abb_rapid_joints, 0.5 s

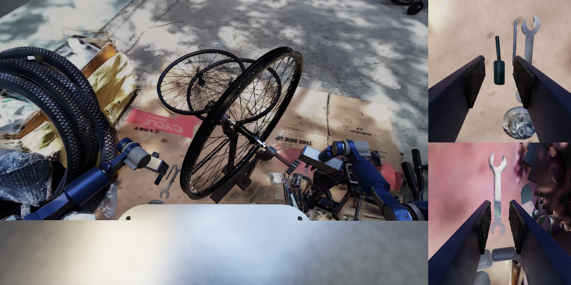R joints -70 72 84 -46 14 51 25, 552 -463 25, 24 -13 -96, -50 -87 0, 21. L joints -100 -88 129 -75 -5 70 -16, 508 253 81, 19 -8 -98, -38 -92 0, 33. Torso joints 16. Base. Camera 120 2 918, 54 0 -84, 0 -100 0
T_ROB_R: MoveAbsJ [-70.2,72.2,83.8,-45.8,13.7,51.5,24.9], vmax, fine, tool0;
T_ROB_R: g_MoveTo 20.8;
T_ROB_L: MoveAbsJ [-100.3,-87.7,129.4,-74.6,-5.1,70.0,-15.9], vmax, fine, tool0;
T_ROB_L: g_MoveTo 33.1;
Set_torso [15.9];
Set_base [0.0,0.0,0.0];

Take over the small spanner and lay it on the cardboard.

T_ROB_R: MoveAbsJ [-69.1,72.7,83.8,-43.3,12.7,49.9,24.5], vmax, fine, tool0;
T_ROB_R: g_MoveTo 20.0;
T_ROB_L: g_MoveTo 32.5;
